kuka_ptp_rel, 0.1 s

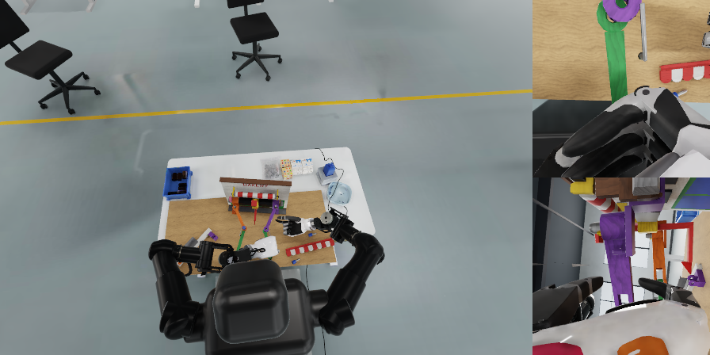R joints 71 -38 -21 70 67 16 -41, 395 -86 208, 29 94 19, 9 17 -98, 35, tips -25 116 190, -27 171 196, -32 130 140, -50 131 137, -69 135 136. L joints -60 17 -3 -119 129 -30 22, 246 -42 195, 11 -4 -99, 11 -99 5, 13, tips 24 129 188, 25 166 193, 33 132 138, 50 134 137, 68 137 134. Camera 8 -25 1314, 49 -1 -87, -2 -100 0

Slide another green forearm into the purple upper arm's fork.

R: GRIP(39.1)
L: PTP_REL {A1 -0.19, A2 -0.12, A3 -0.15, A4 0.39, A5 -0.13, A6 0.08, A7 -0.31}
L: GRIP(0.0)
